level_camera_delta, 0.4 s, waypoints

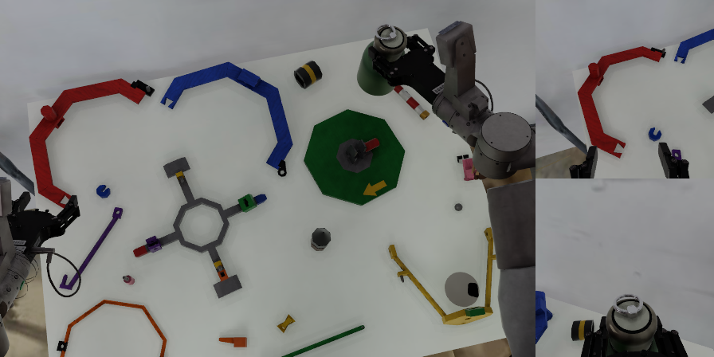R 203 803 498, -53 27 80, 84 0 55, 50. L -355 855 242, 6 59 81, 100 1 -8, 70. Camera 960, 0 95 31, 100 0 0

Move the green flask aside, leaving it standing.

R550504544502507500459
